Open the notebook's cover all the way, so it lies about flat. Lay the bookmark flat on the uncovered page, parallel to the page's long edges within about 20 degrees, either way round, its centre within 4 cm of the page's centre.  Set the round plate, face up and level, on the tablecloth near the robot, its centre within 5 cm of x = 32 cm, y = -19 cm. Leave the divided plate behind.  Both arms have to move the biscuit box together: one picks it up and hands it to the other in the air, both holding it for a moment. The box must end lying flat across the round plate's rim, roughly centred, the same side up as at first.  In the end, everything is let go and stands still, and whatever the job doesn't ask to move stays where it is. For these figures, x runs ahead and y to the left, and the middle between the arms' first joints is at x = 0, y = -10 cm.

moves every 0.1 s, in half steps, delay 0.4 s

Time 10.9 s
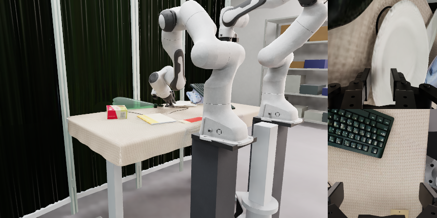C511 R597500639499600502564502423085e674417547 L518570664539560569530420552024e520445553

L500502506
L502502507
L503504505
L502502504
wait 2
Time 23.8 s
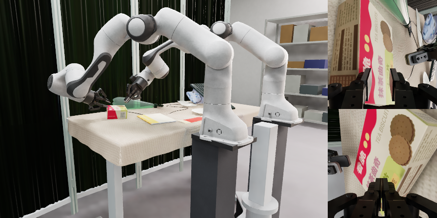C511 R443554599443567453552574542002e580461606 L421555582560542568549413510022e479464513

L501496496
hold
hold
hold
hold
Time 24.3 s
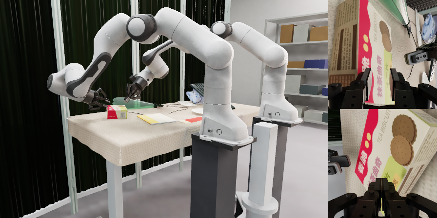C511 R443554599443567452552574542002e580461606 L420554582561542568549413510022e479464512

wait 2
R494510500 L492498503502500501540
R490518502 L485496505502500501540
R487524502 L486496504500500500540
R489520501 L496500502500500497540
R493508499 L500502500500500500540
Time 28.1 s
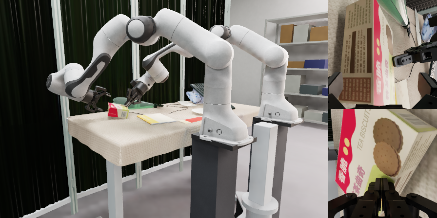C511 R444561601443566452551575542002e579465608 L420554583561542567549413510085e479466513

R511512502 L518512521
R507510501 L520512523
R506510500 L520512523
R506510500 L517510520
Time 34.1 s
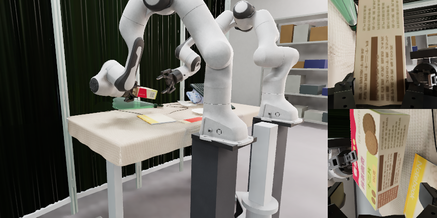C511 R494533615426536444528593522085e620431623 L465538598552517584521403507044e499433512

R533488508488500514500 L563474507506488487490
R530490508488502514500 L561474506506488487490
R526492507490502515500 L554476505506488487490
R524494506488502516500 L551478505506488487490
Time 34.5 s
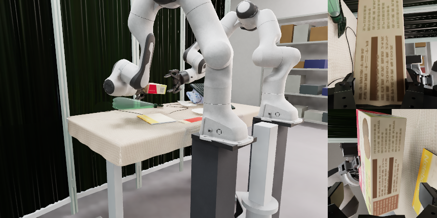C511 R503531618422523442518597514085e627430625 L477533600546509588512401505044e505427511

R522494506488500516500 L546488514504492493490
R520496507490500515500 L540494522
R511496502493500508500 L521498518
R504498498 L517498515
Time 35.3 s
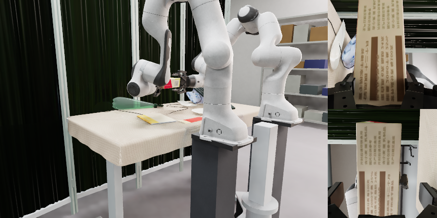C511 R512528621418500442500600500085e634434633 L496528605537500593499400500044e515421512

L515500508
L513500506
L509498508
L510498506
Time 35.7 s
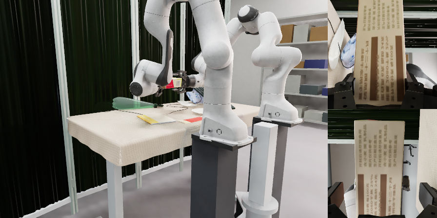C511 R512528620418500442500600500085e634434633 L499528607537499593499400500044e516421512

L513500509
L510500506
hold
hold
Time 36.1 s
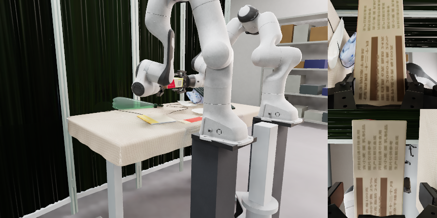C511 R512527620418500442500600500085e634434632 L501528608537499593499400500044e516420513

hold
hold
R500500500500500500460
R500500500500500500460
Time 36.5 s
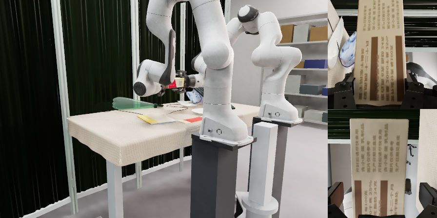C511 R512527620418500442500600500085e634434632 L502528609537500593499400500044e517420513

R500500500500500500460
R500500500500500500460
R500500500500500500460
R500500500500500500460
R501500498500500500460 L503496500
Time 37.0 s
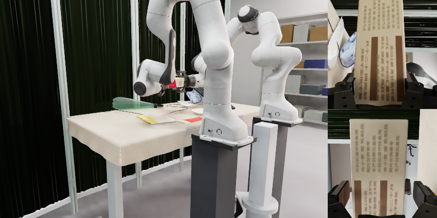C511 R512527620418500442500600500068e634434632 L502528609537500593500400500044e517420513

R501500498500500500460 L503496500
R501500498500500500460 L503498500
R500500500499500502460 L502498501
L502498501500502500540
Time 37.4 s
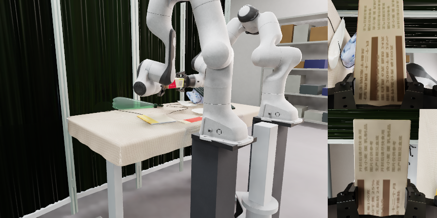C511 R512527621418500442501600500044e634434632 L502528609536500593500400500044e517420513

L502498501500500500540
R498500499 L502498501500500500540
L500500500500500500540
L488508489497500503531
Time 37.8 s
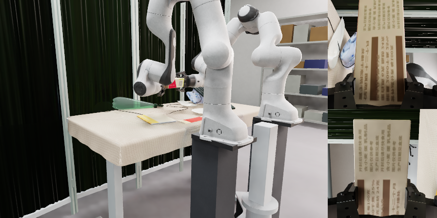C511 R512527621418500442500600500044e634434632 L502528609537500593500400500044e517420513

R499496504 L478508483499500502522
R524498518503498497490 L463504470500500500513
R547500531505496494490 L452504461
R567506532507496492490 L449500455
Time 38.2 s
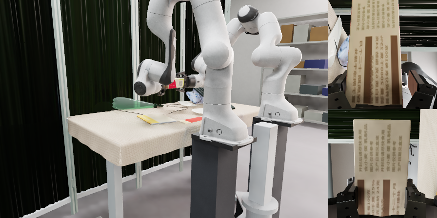C511 R512528620418500442500600499044e634434632 L503527609537499593499400499068e517420513

R565510520505496494490 L450494456
R561522497504496493490 L458478463
R561522495505496494490 L459466464
R559522493505496494490 L468446469
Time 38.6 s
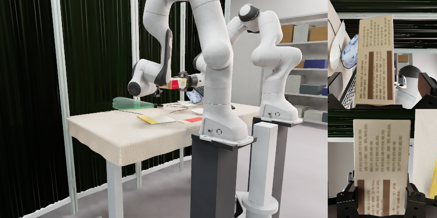C511 R518528625419504441503600502044e636432631 L495527603537499593500400500085e516420511

R556520494504496495490 L474438475
R539514495503498497490 L485452484
R545516494504498495490 L494482492
R553522494505496494490 L500504497
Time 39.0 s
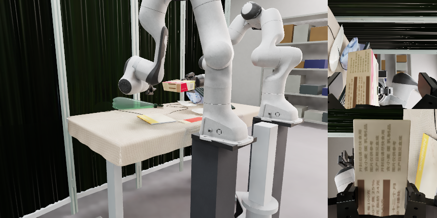C511 R531532625421510440508600506044e639428628 L486521596537499593500400499085e516419507

R565526493507496492490 L500508497
R563524494505496494490 L498504499
R563524494505496494490
R562524493505496494490
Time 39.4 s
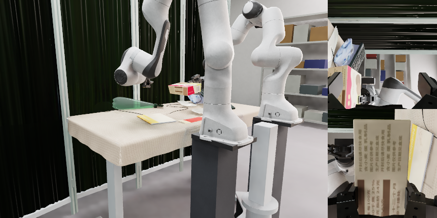C511 R540536624422514439511599509044e642426626 L483513593537499593500400500085e523416505

R562524493505496494490
R562524493505496494490
R558522495507496492490
R555522495507496492490
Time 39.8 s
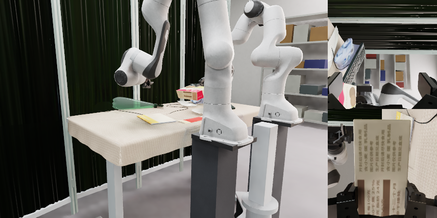C511 R553542623425521437516598513045e644424624 L484514593537499593499400499085e522416505

R542524494505496494490
R532526496504496495490
R517518499
R510520498
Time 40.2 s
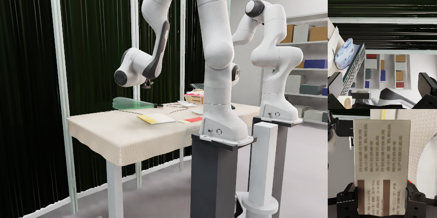C511 R565547622428527436520596518045e646423622 L483514593537499593500400500085e522416505

R504524498
R504524498
R502520501
R500514503
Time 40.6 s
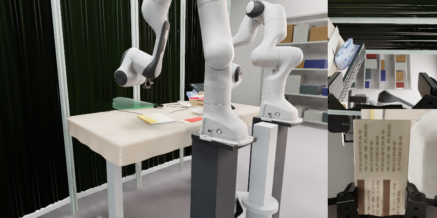C511 R571552622430531436523595520045e647424623 L483514593537499593500400500085e522416505

R499516502
R501512498
R502512501
R502512501
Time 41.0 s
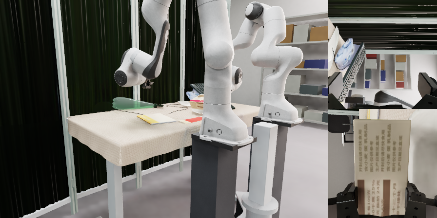C511 R571556622430531436523595520045e648426627 L483514593537499593500400500085e522416505

R500516500
R498512499
R500504500
hold
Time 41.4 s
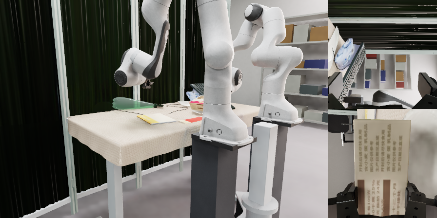C511 R571558622430531436523595520045e648428629 L483514593537499593500400500085e522416505

hold
hold
R492502493508500491528
R483502485515500483528
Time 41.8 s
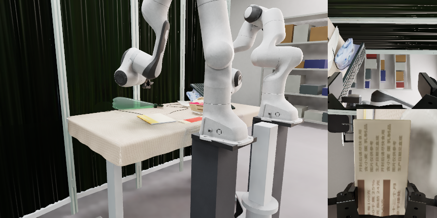C511 R571560621430530436522595520045e648429630 L483514593537499593500400500085e522416505

R483508485521500476528
R489510485521500476521
R508510507515502483512
R521506516509502489500
R530502526
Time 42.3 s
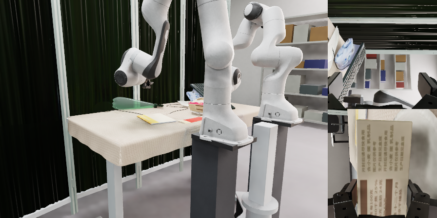C511 R570560620432540438529592527056e645426626 L483514593537499593500400500085e522416505

R538502533
R541472536497500503500
R542448537496500505500
R536416532495500503500
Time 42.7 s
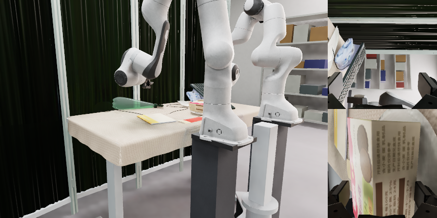C511 R571562622437553443539585536072e642421618 L483514593537500593500400500085e522416505

R531404525496498502500
R506416527
R488434532
R484472521
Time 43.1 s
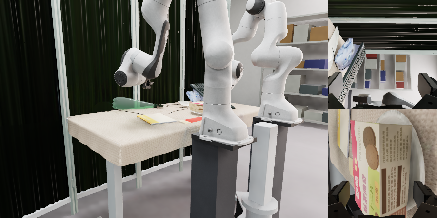C511 R579555629436551443538586535072e645418614 L483514593537500593500400500085e522416505

R496494505
R505506494
R503502500
R502500501
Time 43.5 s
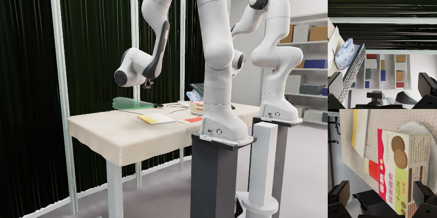C511 R580540635436550442537586534072e645413602 L483514593537500593500400500085e522416505

hold
hold
hold
hold
